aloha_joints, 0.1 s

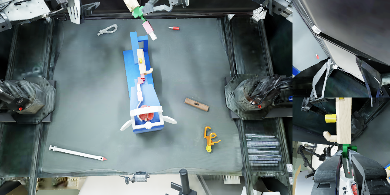R joints -40 -10 9 66 50 -16, 147 -26 394, -15 94 -31, 58 -17 -80, 8. L joints 44 -12 32 35 13 -145, 335 153 243, 68 -53 -51, 56 -8 82, 44. Camera -198 -18 812, 25 -1 -97, -2 -100 1
[0.772, -0.208, 0.561, 0.616, 0.226, -2.531, 0.73, -0.690, -0.182, 0.161, 1.160, 0.881, -0.285, 0.13]

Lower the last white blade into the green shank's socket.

[0.817, -0.132, 0.463, 0.427, 0.477, -2.571, 0.74, -0.697, -0.189, 0.161, 1.160, 0.880, -0.287, 0.00]
